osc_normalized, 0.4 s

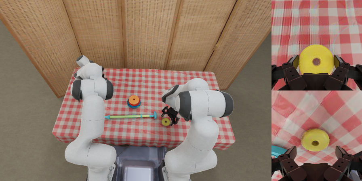R 347 -205 38, -29 32 -90, -76 -65 1, 85. L 665 337 61, -1 -43 -90, -100 3 0, 75. Camera -182 23 1198, 57 2 -82, 5 -100 1

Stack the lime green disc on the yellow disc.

[-0.001, 0.002, -0.118, 0.000, 0.000, 0.000, -1.00, -0.280, -0.532, 0.098, 0.005, 0.004, -0.157, -0.39]
